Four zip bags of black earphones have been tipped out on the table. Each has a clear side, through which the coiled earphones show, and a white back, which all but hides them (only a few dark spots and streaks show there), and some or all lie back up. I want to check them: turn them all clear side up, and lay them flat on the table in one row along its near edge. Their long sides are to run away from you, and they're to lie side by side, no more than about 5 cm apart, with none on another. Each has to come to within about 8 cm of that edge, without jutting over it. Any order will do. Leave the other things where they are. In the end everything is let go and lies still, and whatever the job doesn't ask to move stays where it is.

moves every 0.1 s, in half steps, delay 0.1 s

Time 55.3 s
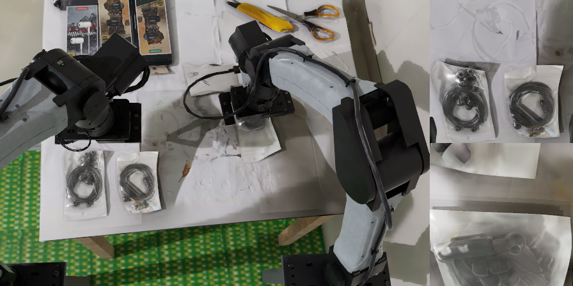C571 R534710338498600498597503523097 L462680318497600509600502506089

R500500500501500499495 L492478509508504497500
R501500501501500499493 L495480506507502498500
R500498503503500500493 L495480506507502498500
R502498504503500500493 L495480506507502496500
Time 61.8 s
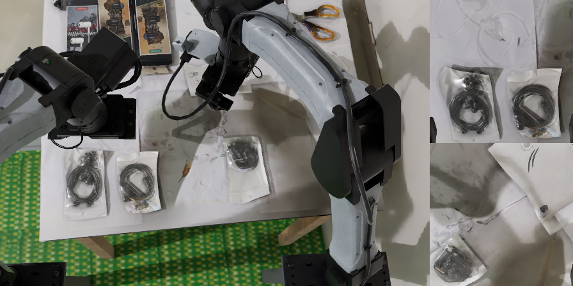C571 R516685345499600497538504592096 L461677319499599513600501504089

R496500560499416499500
R496504560498416496500
R496506560504426498500
R499510554508434500500
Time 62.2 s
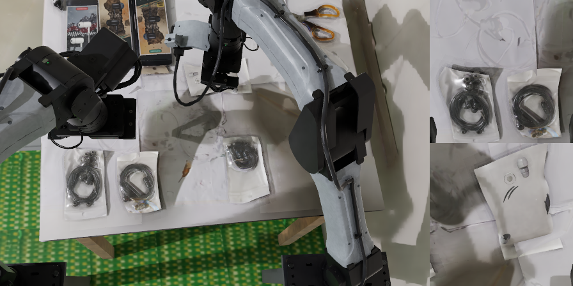C571 R512686356499600499501501600096 L461677319499599513600501504089

R507504531504454498500
R509498519504470498500
R509496511501484499500
R512498505500490497500
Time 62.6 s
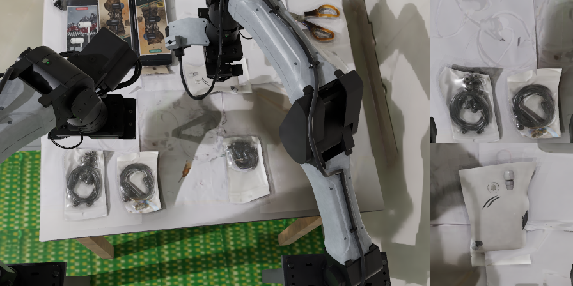C571 R512687359498600500484500599096 L461677319499599513600501504089

R512498505501494499500
R510500507
R510500507
R507500504
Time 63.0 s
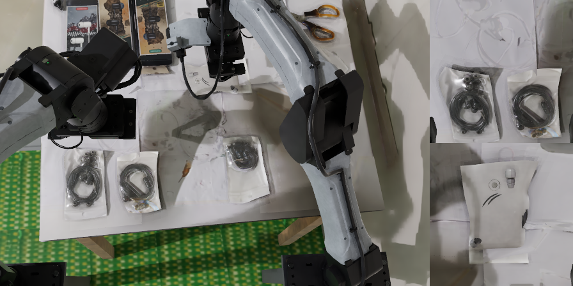C571 R513686360499600500482500598096 L461677319499599513600501504089

hold
hold
hold
hold
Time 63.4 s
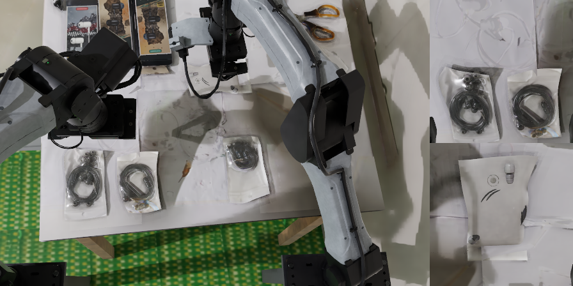C571 R513687360499600500481500598096 L461677319499599513600501504089

hold
hold
R497496500
R500496500
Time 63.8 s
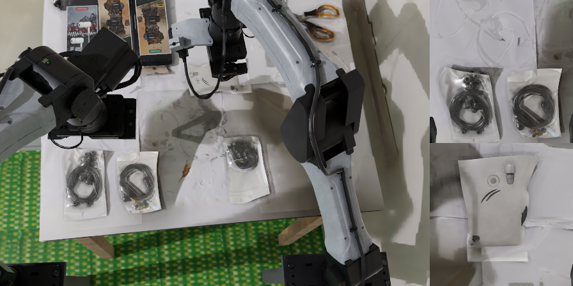C571 R513687360499600500481500598096 L461677319499599513600501504089

R511522502499502499500
R526548505496502499500
R531566507496502499500
R526556516501502501500
R514538524507500504500
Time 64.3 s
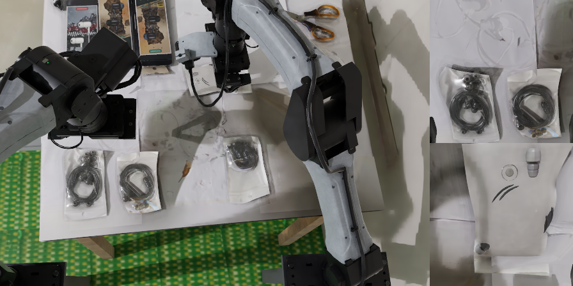C571 R519700358504600492483508598096 L461677319499599513600501504089

R504524523509498505500
R499518518509498505500
R500518514507498504500
R500514511506498503500
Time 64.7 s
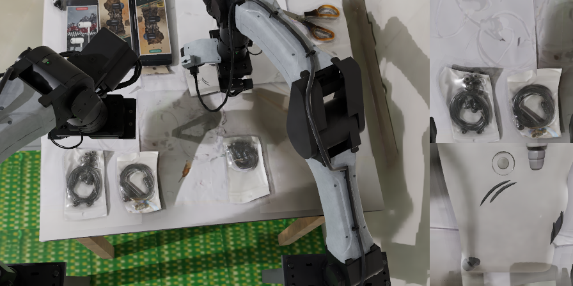C571 R520706359503600494483507598096 L461677319499599513600501504089

R498508511506498503500
R499506513506500503500
R500504508
R502506504
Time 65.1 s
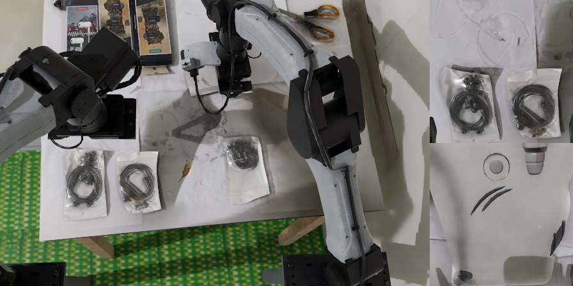C571 R520709360502600495483505598096 L461677319499599513600501504089

R502508504
R503510503
R502504504501500501495
R502502504501500501495
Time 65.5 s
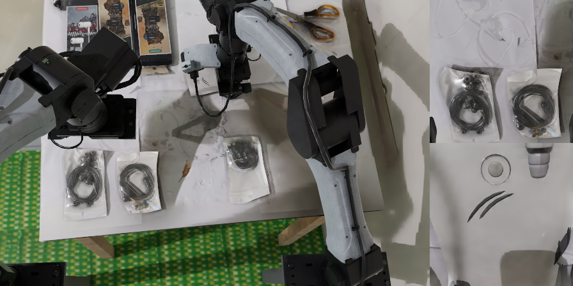C571 R520711360502600495483505598094 L461677319499599513600501504089

R502498504501500501493
R503498503501500501493
R503496503500500500493
R503496500500500500493
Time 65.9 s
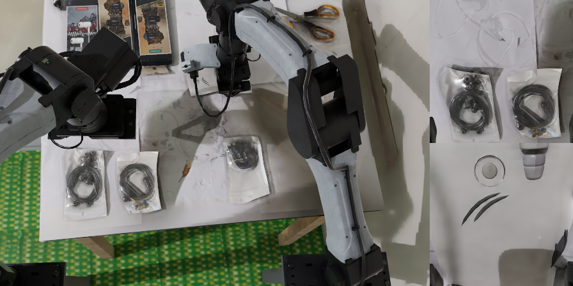C571 R520711361501600497483503598084 L461677319499599513600501504089

R504496498500500500493
R503496497500498500493
R503496497500498500493
R501496496499500499493
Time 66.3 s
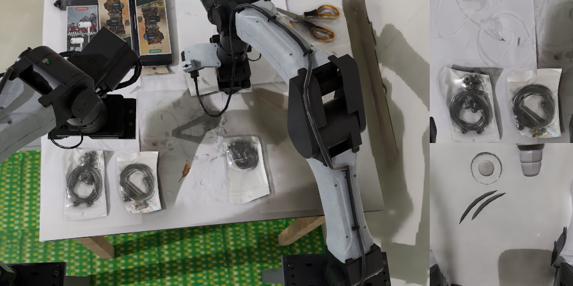C571 R520711361501600497482503598074 L461677319499599513600501504089

R500496497499500499493
R500496497499500499493
R500496497500500500493
R501496499500500500493
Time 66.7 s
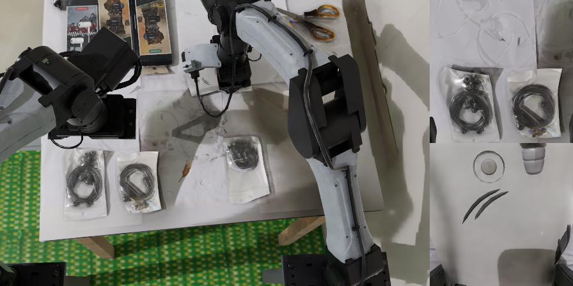C571 R520711361501600497482503598070 L461677319499599513600501504089

R501496499500500500495
R500496500500500500506
R500496500
hold
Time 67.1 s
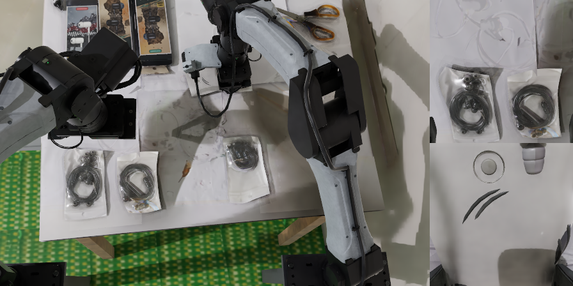C571 R520711361501600496482504598069 L461677319499599513600501504089

hold
hold
hold
hold
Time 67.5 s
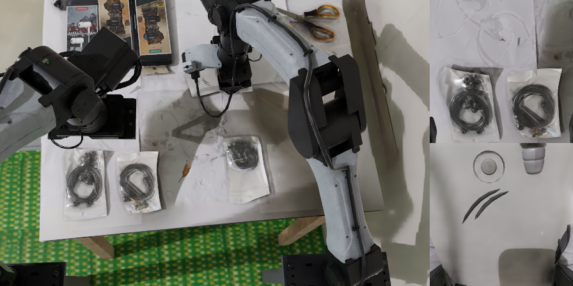C571 R520711361502600496482504598069 L461677319499599513600501504089

hold
hold
hold
R497498503
R497498503
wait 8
R499476501 L504498504500500492507
R497454500 L509494508499500483507
R490420488490508507500 L515490511499502472500
R486394474482518513500 L520486511499506460500
R481400455467530524500 L527484509498508452500
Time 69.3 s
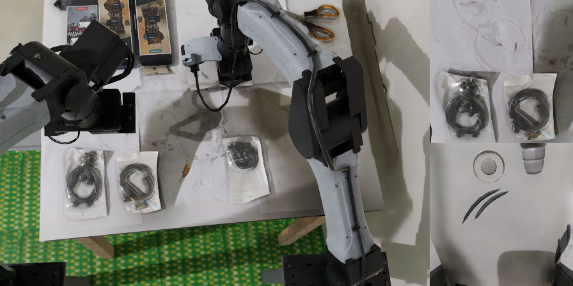C571 R518700363498600498484501599069 L461676322507599513599492506096

R482424434450538530500 L531486505498510446500
R483452424442544536500 L535488503497512445500
R480474421439546542500 L540488501497514442500
R473490420435546543500 L541484503498516441500
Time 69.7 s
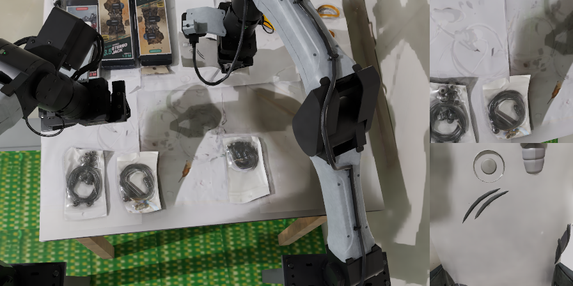C571 R516685358479597486500514599069 L462675324529595511595470507096

R465480426436546545500 L542482501499516439500
R457460438441546549500 L542480501502516439500
R454454441441546549500 L545476501503514438500
R454456441434548545500 L544474503505514436500
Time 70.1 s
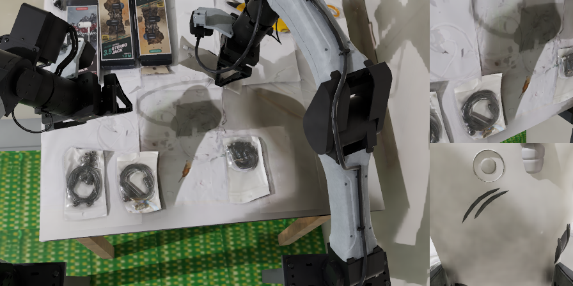C571 R513683350457585469514540590069 L464675325552585509585447507096

R454460444429550541500 L544470503503514435500
R454462446431550542500 L543468504503514435500
R456462445434550542500 L541466503506516435500
R455458455441552546500 L541470503505516436500
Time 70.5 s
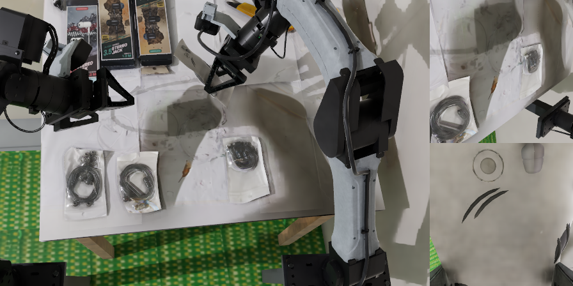C571 R509679341436565458525569569069 L467673327573568509568427505096

R452454463447552549500 L540472501503514435500
R449454469449552551500 L541474503501514435500
R450458475449552551500 L538476503499514434500
R448458476451552553500 L537472504501514435500
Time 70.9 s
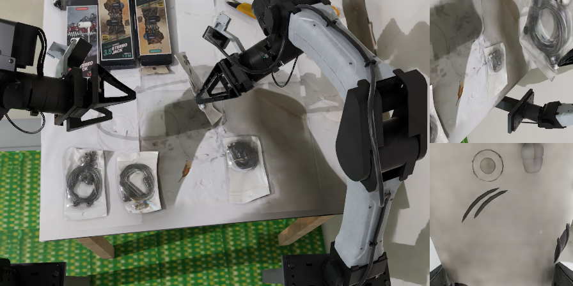C571 R505675331417542464526587542069 L471672328588547507547412504096

R445454479454550553500 L534470504502512433500
R438448475457546555500 L535466503503512438500
R434446466454546558500 L533464503505514439500
R434446447452546557500 L533458503508514447500
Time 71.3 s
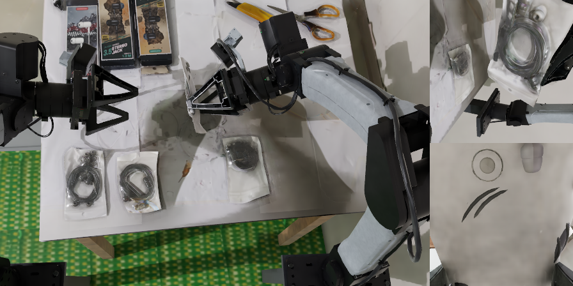C571 R501674328406526478521595521069 L475673329597523507522403508096

R434440427451546558500 L531456499511516453500
R447430428458540554500 L524460489511514464500
R458422436468534549500 L518464481512514473500
R471418449476530546500 L512466476514514483500
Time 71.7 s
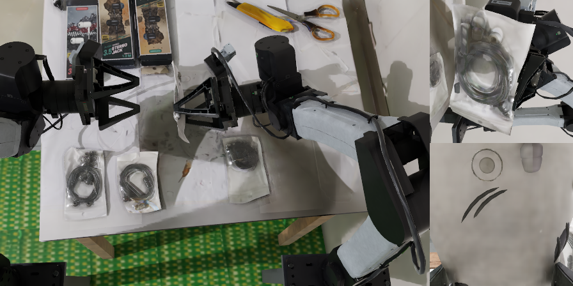C571 R495677324402517486516599505069 L478671332600507507506401508096

R483420462485524543500 L508472477512512490500
R491428478493518534500 L506484479508512494500
R494440495501512525500 L506494479506510497500
R496454507508508518500 L506500479504510498500
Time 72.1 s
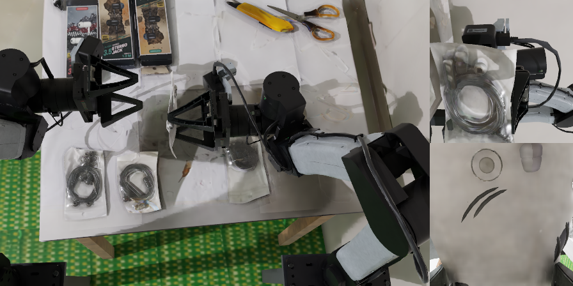C571 R493670318400503494504600495069 L478667332600502506502400504096

R499474504508504512500 L505504483503508500500
R499488501506502508500 L502506489
R500494500503502506500 L501506496
L501506499
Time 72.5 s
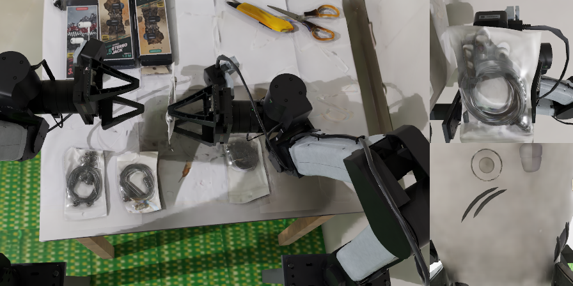C571 R493666319400499495499600498069 L479667330600502502502400502096

R499506499 L500504500
R499508499
R497510500
R499510501
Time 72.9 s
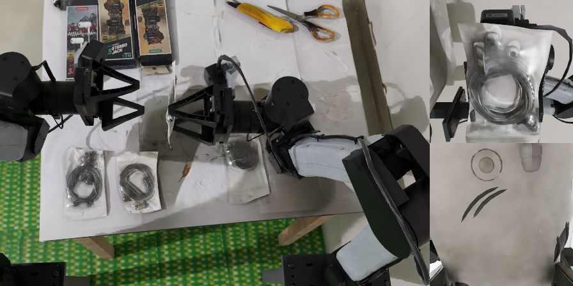C571 R493666319400497496498600499069 L479667329600502502502400503096

R500508500
R500504500
hold
hold
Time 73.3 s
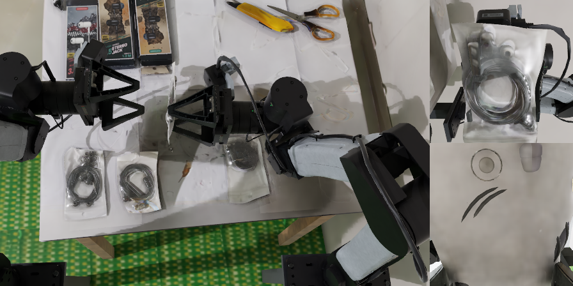C571 R493667319400498496498600498069 L479667329600502502502400502096

L521500503503500500500
L544500506506500500500
L540500507
L540494516508496500500
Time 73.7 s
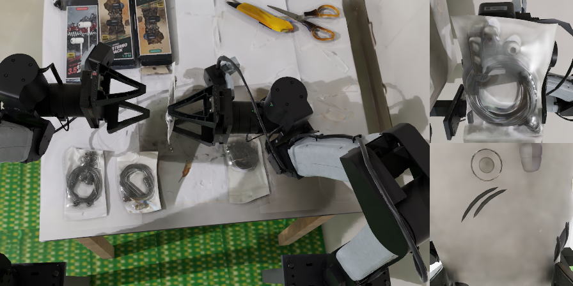C571 R493667319400498496498600498069 L484669327600502498502400503096

L536488523510494498500
L539486526510492498500
L535490521507494498500
L528490520507494498500
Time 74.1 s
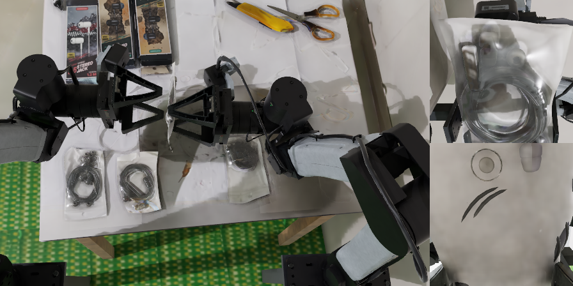C571 R493667319400498496498600498069 L490669328600503499503400500096

L522490520507494498500
L522488520507494498500
L522488518504494498500
L516488518504494498500
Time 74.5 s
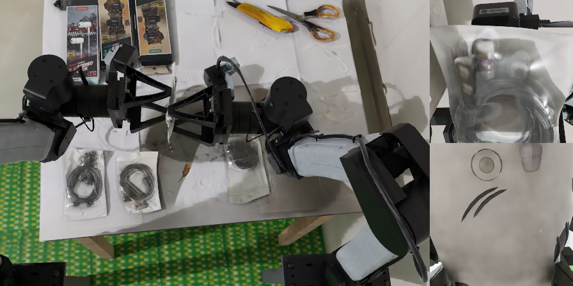C571 R493667319400498496498600497069 L493669328600503499503400499096

L516490518504496498500
L518490516504496498500
L518490516
L512490514
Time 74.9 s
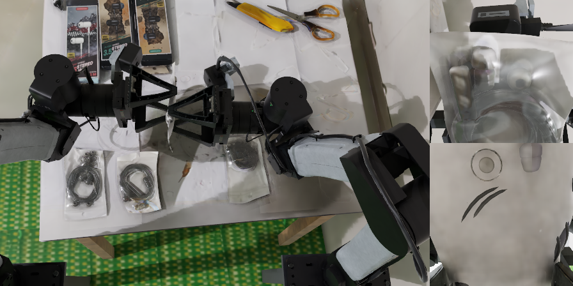C571 R493667319400498496498600497069 L495669329600503499503400499096

L506490517504496498500
L503488517504496498500
L505488515504496498500
L505488515504496498495
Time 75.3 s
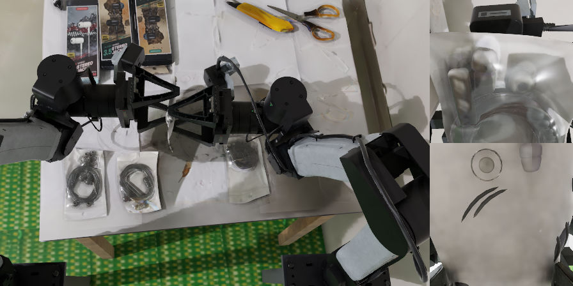C571 R493667319400498496498600498069 L495669329600503500503400499096

L503490511504496498495
L502496507501498499493
L500500503500498500493
L501498501501500499493
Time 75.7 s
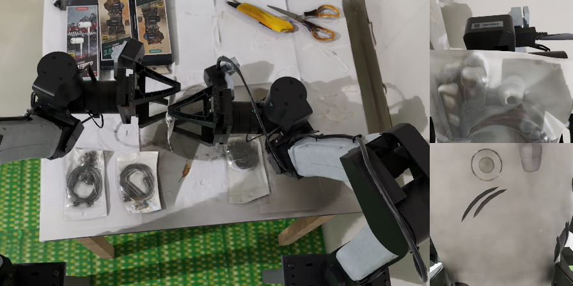C571 R493667319400498496498600498069 L495668331600503502503400498087

L500496500501500499493
L501496499501500499493
L501496499501500499493
L501498499500500500493
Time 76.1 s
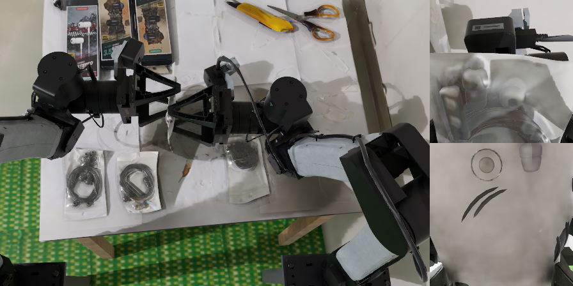C571 R493667319400498496498600497069 L495668331600502502502400497077

L500498497500502500493
L500500497497502500493
L500500497497502500493
L499500499497500500495
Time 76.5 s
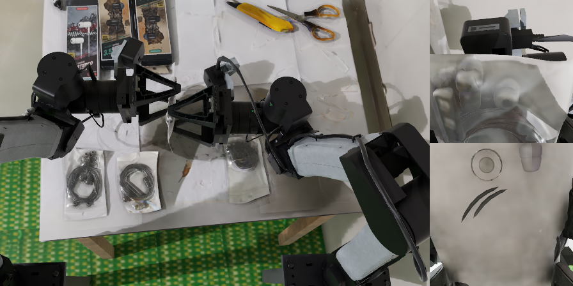C571 R493667319400498496499600497069 L495668331600502502502400497072

L500500500499500501495
L500500500499500501506
hold
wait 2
R500498500501500501529
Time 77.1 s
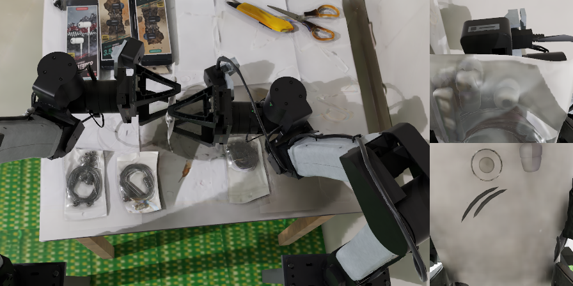C571 R493667319400498496499600497069 L496668331600502502502400497072

R500498500501500501529
R499498499501500501518
L499492499
L499490499506500497500
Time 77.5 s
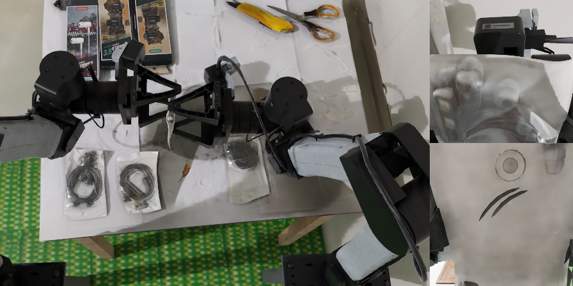C571 R493667319400498496498600499097 L496669331600504502504400500072

L499490499507500496500
R531502502 L480496489506500505500
R564500502 L460504479502500515500
R601500504501502482500 L468526464497498538500
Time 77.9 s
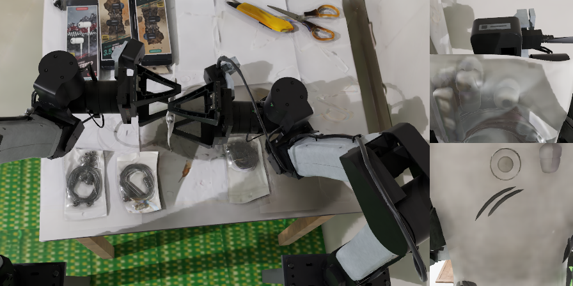C571 R495667320400498496498600498097 L495667330600505502505400497072

R625492501503502467500 L481552453492498558500
R617486492508498450500 L502582450484498573500
R608506483502496436500 L510598454480496583500
R608534481493498420500 L507608457476494590500
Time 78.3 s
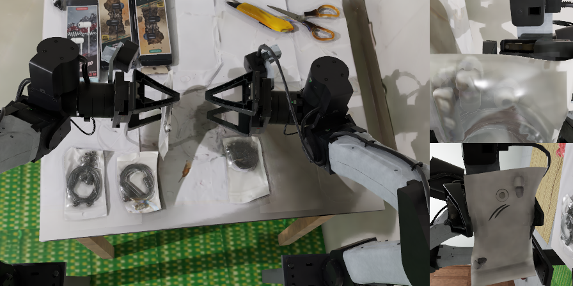C571 R509662324400509502510599507097 L495668325596529504529404495072

R624536473493502408500 L497606459479492593500
R638522467498504397500 L490596464481492594500
R646512458502502390500 L486592468482490593500
R651512449500500383500 L482598472481490594500
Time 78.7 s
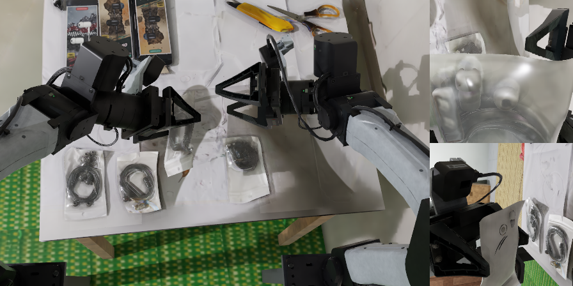C571 R518665329406533508534594506097 L500674320577563503563423499072

R652518439497500380500 L478606471479488596500
R649524437493500381500 L472608471481488597500
R638528437490500390500 L469600471481486597500
R624532443488502404500 L466598471482486595500
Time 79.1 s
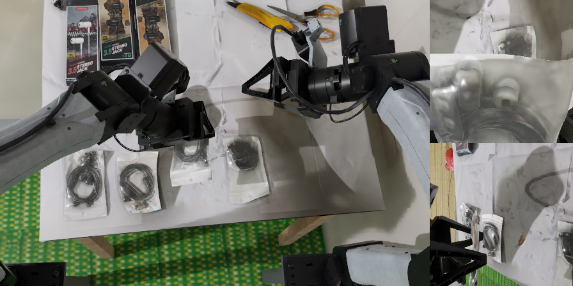C571 R535663328434574514575565510097 L504685317546589501589454503072

R620528456491506410500 L464598472484484597500
R619516469497506415500 L459612470485486584500
R621506476500508418500 L458622469486486574500
R621500482502508428500 L451614473488488554500
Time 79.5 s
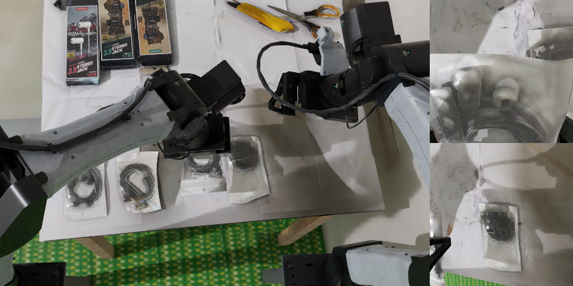C571 R550668326470594515595530507097 L506698314514599498599486506072

R615496485502506436500 L457596482493490537500
R584492483500504456500 L464570489495492523500
R557488482500504473500 L469558490495492517500
R535486480498502485500 L470552488495494517500
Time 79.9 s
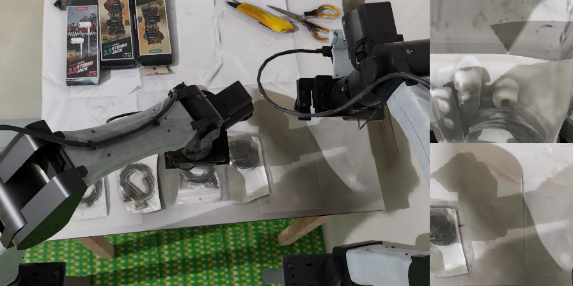C571 R561669327492598517600507506097 L505706314506600498599495509072

R523486481498502490500 L470546488492496517500
R519486480497502494500 L467542486492496517500
R516486480 L467540486492496517500
R514488483 L467538486492496517500
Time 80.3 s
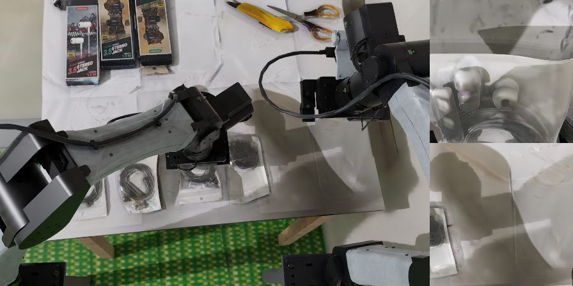C571 R563668326495598517600504506097 L505707314506600499599494509072

R508490488 L465538484491496519500
R503496494 L470534485492496517500
L474522487493498513500
L483508492496498507500
